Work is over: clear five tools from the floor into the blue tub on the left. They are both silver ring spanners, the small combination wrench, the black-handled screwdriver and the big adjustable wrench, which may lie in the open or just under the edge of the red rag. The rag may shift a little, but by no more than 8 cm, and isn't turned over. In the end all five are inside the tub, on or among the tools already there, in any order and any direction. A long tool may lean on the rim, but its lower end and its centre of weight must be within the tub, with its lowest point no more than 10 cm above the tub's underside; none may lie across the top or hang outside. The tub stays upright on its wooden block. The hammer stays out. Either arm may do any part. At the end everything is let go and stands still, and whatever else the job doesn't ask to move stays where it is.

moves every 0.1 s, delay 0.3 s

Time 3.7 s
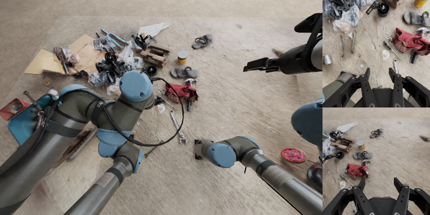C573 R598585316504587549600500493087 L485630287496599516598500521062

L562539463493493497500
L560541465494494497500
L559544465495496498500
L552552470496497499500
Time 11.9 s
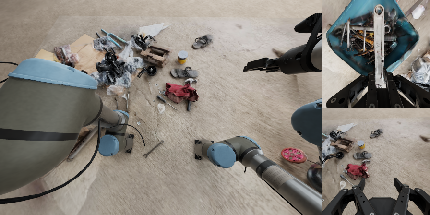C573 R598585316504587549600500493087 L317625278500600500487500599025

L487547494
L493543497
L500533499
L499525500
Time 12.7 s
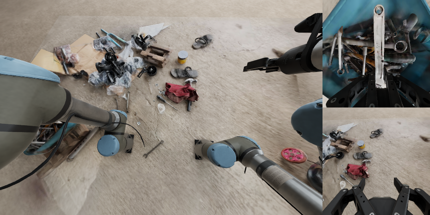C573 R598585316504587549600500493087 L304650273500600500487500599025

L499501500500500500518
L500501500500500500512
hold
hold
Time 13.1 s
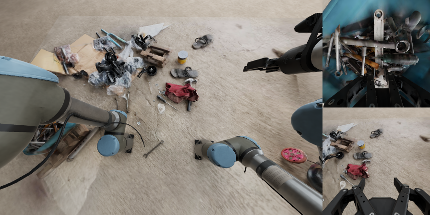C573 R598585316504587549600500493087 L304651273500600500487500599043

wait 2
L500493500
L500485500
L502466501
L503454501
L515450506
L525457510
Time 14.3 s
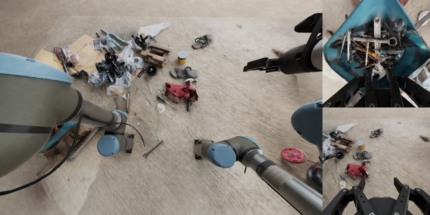C573 R598585316504587549600500493087 L312631276500600500488500599044

L578500528500519501500
L577501528500521500500
L577503528500523500500
L577505528500525500500
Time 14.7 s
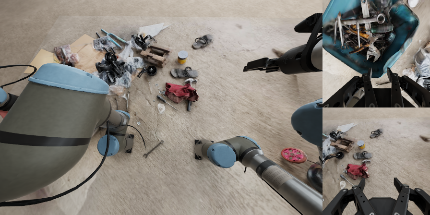C573 R598585316504587549600500493087 L339629285500600500506500600050

L578507528500527500500
L577508527499528500500
L577510527499529500500
L577510527500530500500
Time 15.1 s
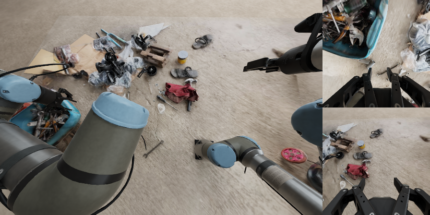C573 R598585316504587549600500493087 L367631295500600500536500593050

L577511526500531500500
L577512525500532500500
L578513518500533500500
L579513513500533500500
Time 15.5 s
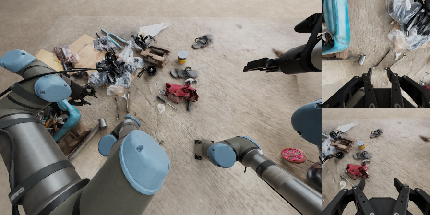C573 R598585316504587549600500493087 L394634305500600500567500574050

L581513503500533500500
L581513498500533500500
L579513487500533500500
L578513483500533500500
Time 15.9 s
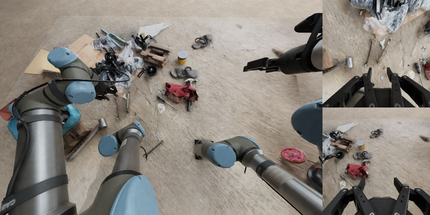C573 R598585316504587549600500493087 L422639310500600500591500541050

L576513473500532500500
L573513467500532500500
L568513456500531500500
L563513451500530500500
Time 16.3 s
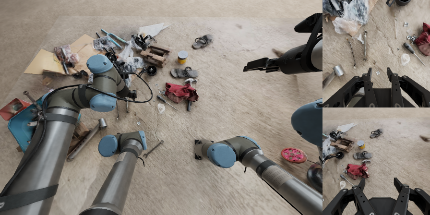C573 R598585316504587549600500493087 L450644304500600500600500501050

L556513442500528500500
L550513438500527500500
L540513431500526500500
L533513427500525500500
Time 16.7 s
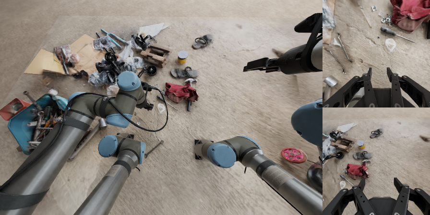C573 R598585316504587549600500493087 L473648287500600500593500464050

L521512423501522500500
L514512421501520500500
L500517422500517500500
L493522423500516500500
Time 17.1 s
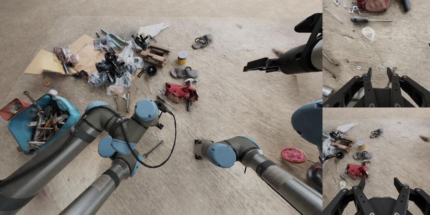C573 R598585316504587549600500493087 L486653261500600500578500437050

L485532436500511499500
L484539448500508499500
L486545469500503500500
L491545480
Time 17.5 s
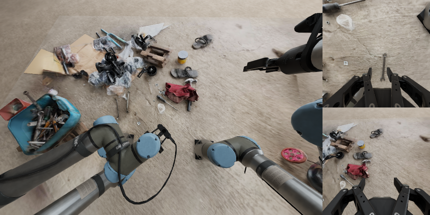C573 R598585316504587549600500493087 L483663232500600500563500423050

L495536492
L497528495
L499516499
L499511499
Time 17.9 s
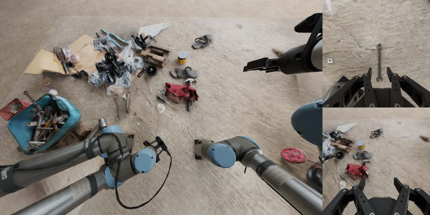C573 R598585316504587549600500493087 L480676225500600500562500421050

L500504500
L500502500
hold
hold
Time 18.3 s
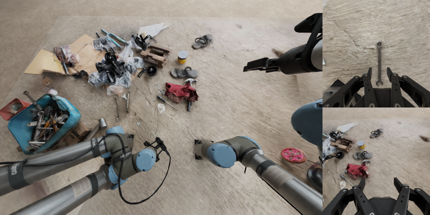C573 R598585316504587549600500493087 L480681225500600500562500421050

hold
L500505499
L500511499
L500516499
L500518499
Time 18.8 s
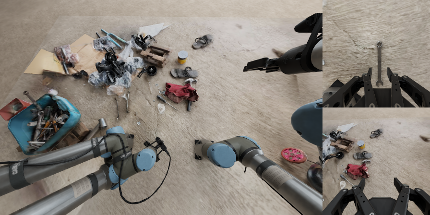C573 R598585316504587549600500493087 L480681225500600500562500421050

L500515499
L500512499
L500507500500500500474
L500506500500500500474
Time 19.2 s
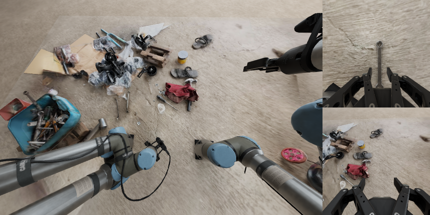C573 R598585316504587549600500493087 L480687225500600500562500421050

L500505500500500500476
L500504500500500500491
L500501500500500500476
L500499500500500500476
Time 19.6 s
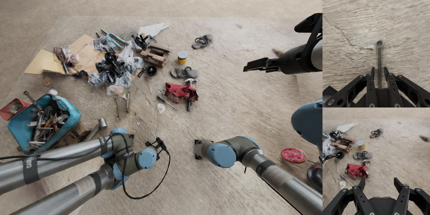C573 R598585316504587549600500493087 L480689225500600500562500421024

L500497500500500500477
L500496500500500500487
L501490500500500500487
L501486500500500500487
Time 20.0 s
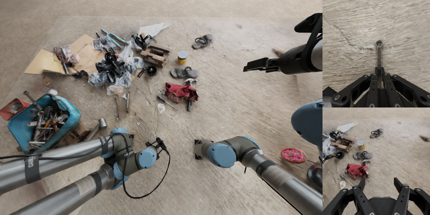C573 R598585316504587549600500493087 L480690225500600500562500421013

L501477501
L500472500
L501472500
L501478500
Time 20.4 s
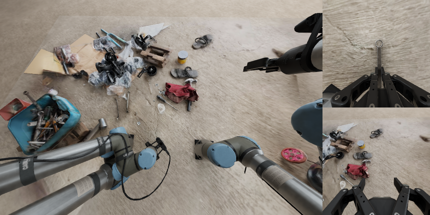C573 R598585316504587549600500493087 L480684224500600500562500422013

L501488500
L501495500
L500499500
hold
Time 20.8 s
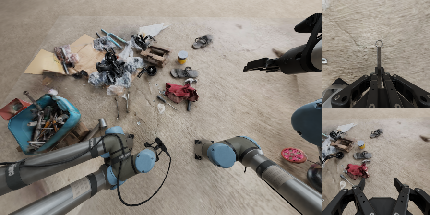C573 R598585316504587549600500493087 L480677225500600500562500422013

hold
hold
hold
L502493503
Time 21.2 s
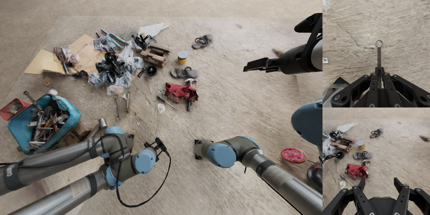C573 R598585316504587549600500493087 L480677224500600500562500421013

L504486505
L509471515
L513461523
L517452541500496500490
L519452553500493500490
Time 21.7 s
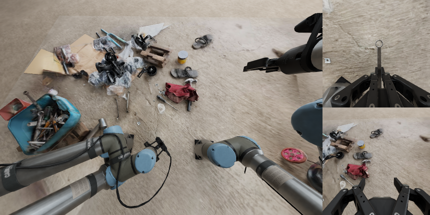C573 R598585316504587549600500493087 L481673226500600500562500421013

L514458566500488500490
L509464570500487500490
L498470574500484500490
L492472575500482500490
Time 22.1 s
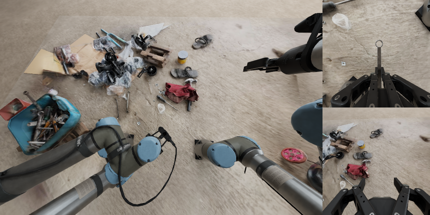C573 R598585316504587549600500493087 L488655247500600500569500428013

L480475573500479500490
L473475571500478500490
L463475566500477500490
L458474563500476500490
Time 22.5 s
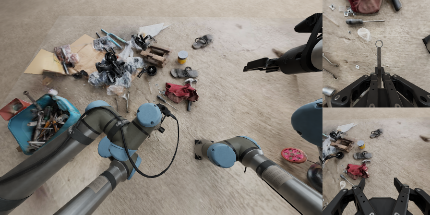C573 R598585316504587549600500493087 L486646270500600500582500443013

L449475556500474500490
L444475552500473500490
L436478543500471500490
L433478538500471500490
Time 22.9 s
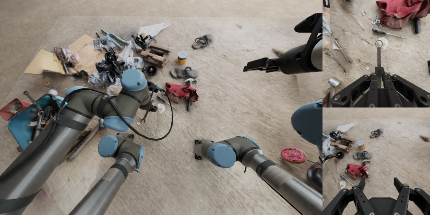C573 R598585316504587549600500493087 L471637293500600500595500470013

L428482529500469500490
L426483525501469500490
L423487516500468500490
L421488511500468500490
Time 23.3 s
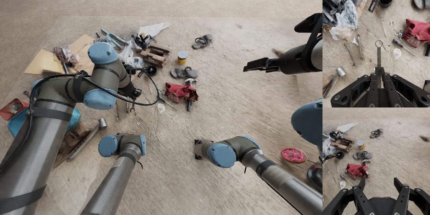C573 R598585316504587549600500493087 L448629308500600500600500505013

L420492501500467500490
L420494496500467500490
L422497486500468500490
L423498481500469500490
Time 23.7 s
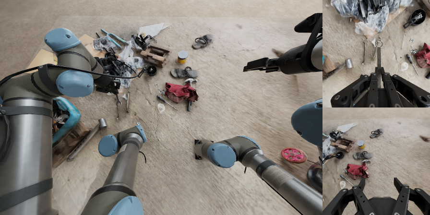C573 R598585316504587549600500493087 L420625312500600500590500544013

L424500475500469500490
L425500473500469500490
L424500472500470500490
L424499472501471501490
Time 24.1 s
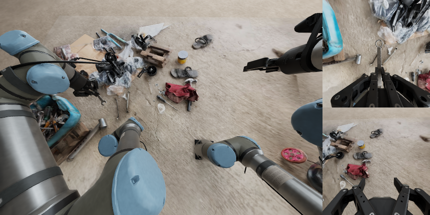C573 R598585316504587549600500493087 L392624306500600500566500576013

L424500473500473500490
L424499473500474500490
L424500472500476500490
L424500471500477501490
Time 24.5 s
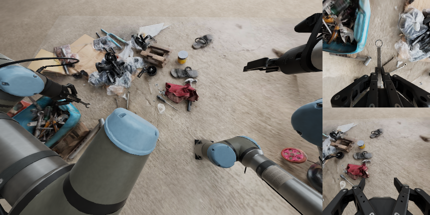C573 R598585316504587549600500493087 L365624297500600500534500594013

L424500472500479500490
L424499472500481500490
L424501472500484500490
L425504472500486501490
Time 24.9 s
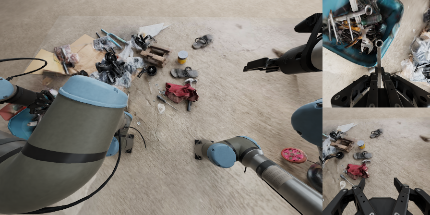C573 R598585316504587549600500493087 L337624287500600500506500600013

L430513474500491500490
L436521476500495500490
L453534482
L465541487
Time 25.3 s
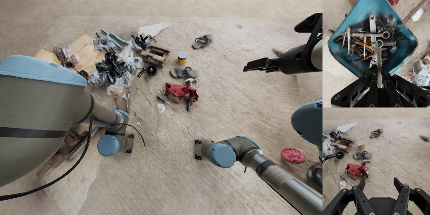C573 R598585316504587549600500493087 L311626277500600500488500599013

L484544494
L492542497
L500532499
L500524500
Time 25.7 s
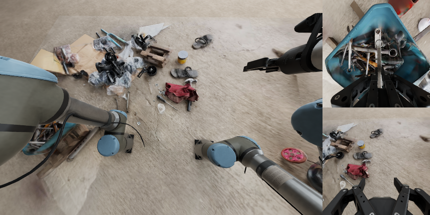C573 R598585316504587549600500493087 L296639272500600500487500599013

L500515500
L500512500
L500505500500500500518
L500502500500500500518
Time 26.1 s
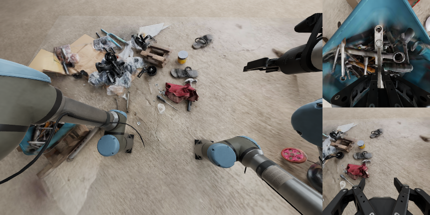C573 R598585316504587549600500493087 L296648272500600500487500599013

L500500500500500500518
L500500500500500500509
hold
hold
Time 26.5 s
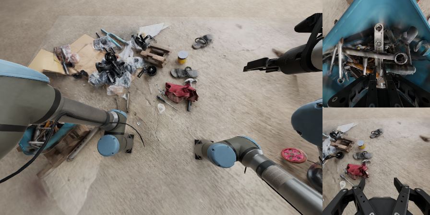C573 R598585316504587549600500493087 L296650272500600500487500599031

L500493500
L500486500
L502469501
L505458502
L516454506
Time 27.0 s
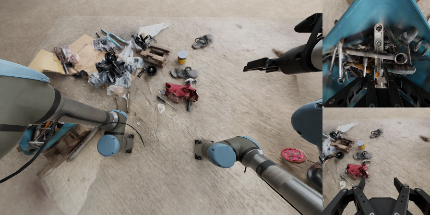C573 R598585316504587549600500493087 L296648272500600500487500599031

L527460509
L546472516500507500519
L558481520500514500519
L571493525500525500518
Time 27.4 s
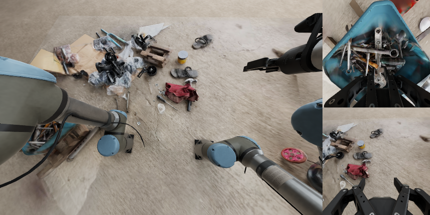C573 R598585316504587549600500493087 L301634274500600500487500599031

L573498525500530500505
L575505526500537500500
L574509525500540500500
L574516525500542500500
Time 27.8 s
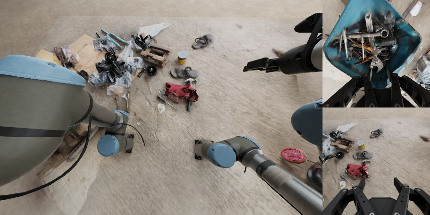C573 R598585316504587549600500493087 L324629281500600500512500599049

L572520525500542500500
L570526524500541500500
L569529523501540500500
L567534522501536500500
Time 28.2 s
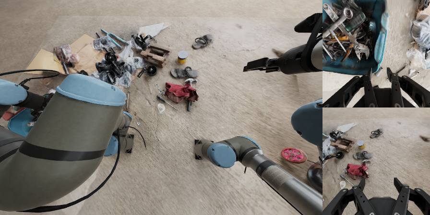C573 R598585316504587549600500493087 L350634290500600500558500581049

L566537523501533500500
L563542521500527501500
L561546520500523501500
L552553516500515500500
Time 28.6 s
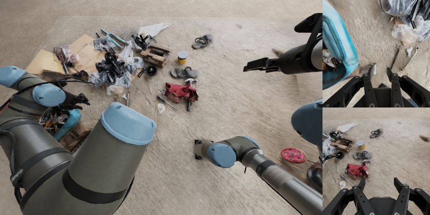C573 R598585316504587549600500493087 L374646298500600500589500546049

L545559515500509500500
L529557509500503500500
L519550506
L507536501
